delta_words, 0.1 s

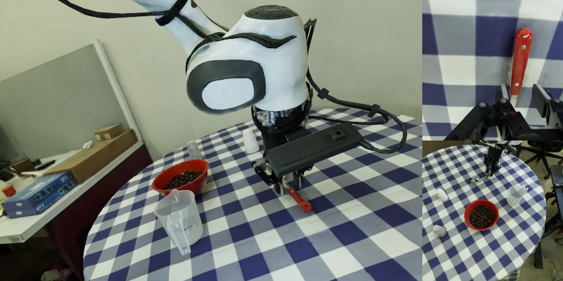R 70 301 483, -6 95 30, -98 0 -17, 35. Camera 326, -10 31 95, 95 31 0

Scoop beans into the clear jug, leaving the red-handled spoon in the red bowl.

R right 2 down 10 away 1 tipaway 0 open 1
